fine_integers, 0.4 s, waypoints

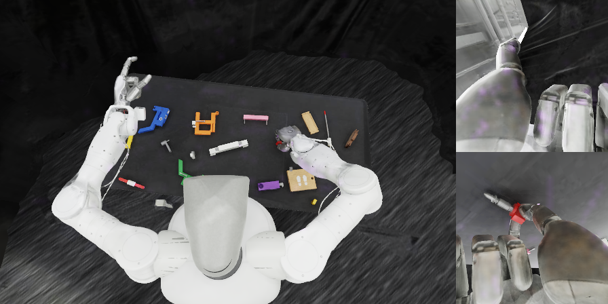R 482 -248 24, 3 11 -99, -100 -6 -3, 8, tips -38 -88 193, -39 -102 194, -24 -78 98, -3 -82 92, 18 -87 80. L 630 296 384, 60 -79 15, 80 57 -19, 95, tips -58 42 199, -60 154 197, -25 75 101, -5 78 96, 15 80 86. Camera 42 -27 1288, 30 1 -96, 2 -100 -1
48182,-24797,2358,-22108,20866,909,771,-3847,-8765,19291,-3944,-10162,19409,-2362,-7800,9815,-266,-8166,9179,1753,-8666,8024,63013,29571,38359,5286,13829,-9131,9496,-5838,4201,19860,-6029,15395,19706,-2543,7492,10054,-518,7760,9597,1517,8049,8571

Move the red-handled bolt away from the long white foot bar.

48252,-24784,1860,-22106,20852,913,0,-3854,-8753,19298,-3943,-10159,19408,-2362,-7800,9815,-267,-8167,9178,1753,-8666,8024,63005,29567,38343,5286,13829,-9120,9500,-5838,4198,19859,-6029,15395,19706,-2544,7492,10053,-518,7760,9597,1516,8051,8569
